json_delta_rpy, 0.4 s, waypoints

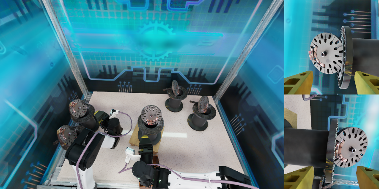R 232 33 238, 99 7 -11, 10 7 99, 49. L 401 344 182, 55 84 2, 5 -1 -100, 53. Camera -59 43 895, 68 3 -73, 5 -100 1

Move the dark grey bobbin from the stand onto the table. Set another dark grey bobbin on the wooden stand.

{"right": {"position": {"x": 1.6, "y": 1.9, "z": -13.6}, "rotation": {"roll": 2.6, "pitch": -4.7, "yaw": 2.1}, "grip": 0.58}, "left": {"position": {"x": 2.8, "y": -1.5, "z": -19.1}, "rotation": {"roll": 1.0, "pitch": 3.7, "yaw": 0.0}, "grip": 0.58}}
